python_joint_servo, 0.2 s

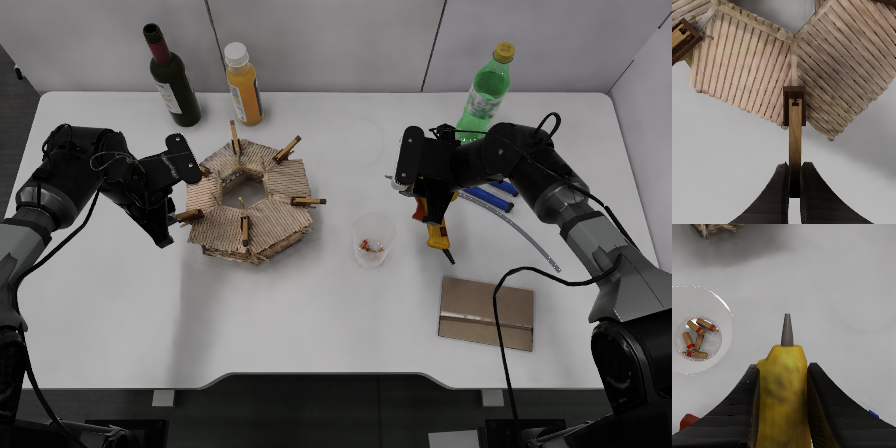R joints 16 101 -76 24 49 -79, 380 -121 178, 28 44 -85, 96 -19 21, 23. L joints -7 92 -69 -3 62 55, 327 250 158, 12 -7 -99, -88 -47 -7, 6. Camera -5 -8 859, 42 0 -91, 1 -100 0
right.servo_j([0.281, 1.768, -1.325, 0.425, 0.864, -1.375])
right.gripper.move(0.023)
left.servo_j([-0.119, 1.600, -1.212, -0.061, 1.089, 0.956])
left.gripper.move(0.006)

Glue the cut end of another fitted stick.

right.gripper.move(0.000)
left.servo_j([-0.124, 1.602, -1.204, -0.057, 1.076, 0.922])
left.gripper.move(0.000)
